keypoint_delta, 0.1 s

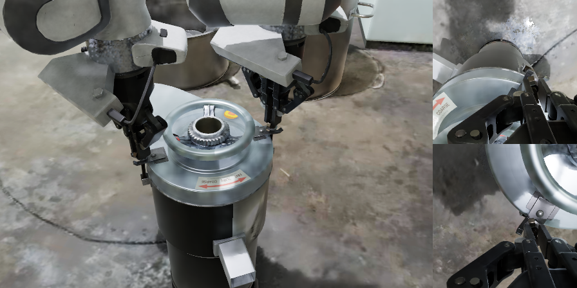R 93 449 590, 0 100 2, -72 -2 69, 12. L -130 454 514, 1 100 1, -72 0 70, 14. Camera 428, -1 66 76, 100 1 0

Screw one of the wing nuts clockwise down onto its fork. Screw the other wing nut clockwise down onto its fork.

R495500499493500485510501507 L503497501496500533498500463
